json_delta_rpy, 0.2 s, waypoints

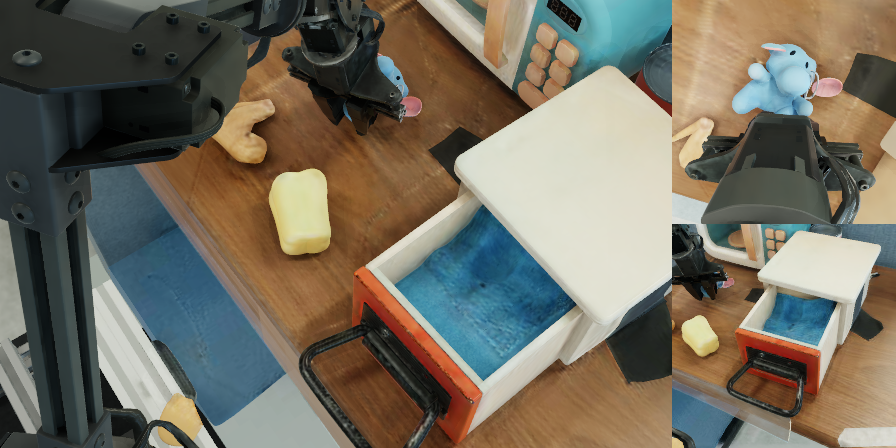R 295 191 38, 16 2 -99, 45 -89 5, 14. Camera 49 -159 593, 28 42 -86, 83 -55 0

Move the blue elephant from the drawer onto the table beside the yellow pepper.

{"arm": {"position": {"x": -0.1, "y": -0.3, "z": -6.9}, "rotation": {"roll": -0.2, "pitch": 0.2, "yaw": -0.1}, "grip": 0.16}}
